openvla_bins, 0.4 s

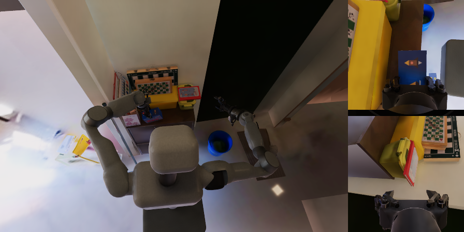R 310 -122 1487, -60 -46 65, -24 -68 -70, 88. L -179 -11 1498, 23 35 91, 19 90 -39, 59. Camera 1449, -1 -48 -88

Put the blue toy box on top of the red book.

128 128 128 128 128 128 254 164 104 95 151 159 89 53
